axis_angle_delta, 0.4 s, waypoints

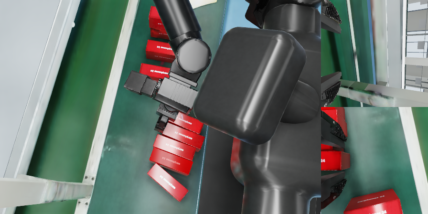R 215 -62 52, 12 -2 -99, -22 -98 0, 54. L 374 339 279, 93 -24 -27, -25 -97 2, 82. Camera 183 174 994, 5 -26 -96, -98 -19 0

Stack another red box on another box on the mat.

right position: -1.5 0.1 -0.1; rotation: -0.09 0.95 0.29 0.8; gripper: 2.0
